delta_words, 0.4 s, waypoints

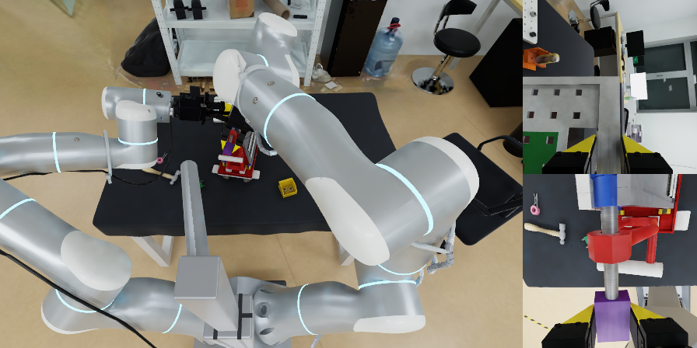R -89 688 544, -37 90 -25, 93 34 -14, 26. L -92 690 700, 96 24 16, 25 -97 -4, 19. Camera 965, 1 84 55, 100 -2 0

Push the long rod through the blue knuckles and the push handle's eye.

R right 2 away 16 tipleft 2 close 26 L right 1 near 1 tipaway 0 close 19
